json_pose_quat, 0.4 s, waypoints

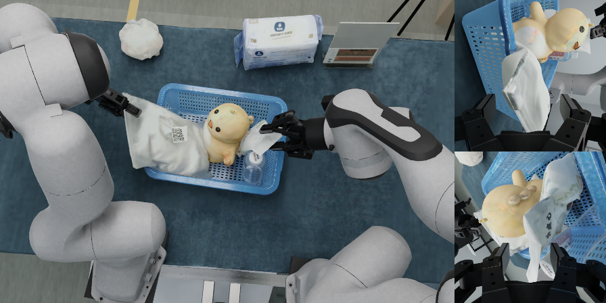R 307 -48 200, -4 81 -58, -42 -54 -73, 45. L 319 303 136, -25 -91 -34, -9 -33 94, 70. Camera -67 -15 1288, 28 5 -96, 20 -98 0
{"right": {"position": [0.307, -0.048, 0.200], "rotation": [0.442, -0.871, 0.181, 0.118], "gripper": 0.045}, "left": {"position": [0.319, 0.303, 0.136], "rotation": [0.569, 0.812, -0.107, -0.076], "gripper": 0.070}}

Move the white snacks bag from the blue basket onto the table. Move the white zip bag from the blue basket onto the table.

{"right": {"position": [0.314, -0.049, 0.195], "rotation": [0.435, -0.877, 0.176, 0.106]}}
